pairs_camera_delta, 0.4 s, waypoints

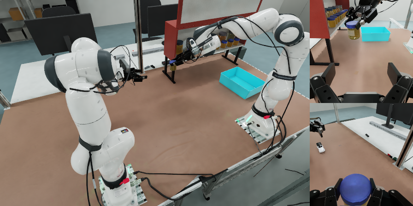R 132 -308 1235, -83 29 47, 17 -67 72, 56. L -73 -204 1129, 87 -16 46, 46 61 -65, 88. Camera 950, 1 -73 -69

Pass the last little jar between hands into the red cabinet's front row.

R: position x=+114 y=-78 z=+82 rotation rx=-0.1 ry=+14.8 rz=+16.1 grip=-40 | L: position x=-23 y=+1 z=-31 rotation rx=+0.3 ry=+0.2 rz=-0.1 grip=-1
